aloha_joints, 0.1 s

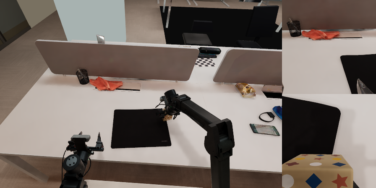R joints 24 122 102 -46 3 6, 466 -106 85, 38 11 -92, 30 -96 0, 57. L joints 2 2 1 -1 -2 0, 247 307 167, 100 3 -8, 3 -100 1, 87. Camera -108 45 847, 70 2 -72, 5 -100 2
[0.037, 0.038, 0.012, -0.025, -0.034, -0.001, 1.00, 0.421, 2.132, 1.778, -0.800, 0.060, 0.101, 0.65]

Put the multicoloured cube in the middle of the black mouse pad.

[0.037, 0.038, 0.012, -0.025, -0.034, -0.001, 1.00, 0.542, 2.173, 1.825, -0.792, 0.030, 0.038, 0.18]
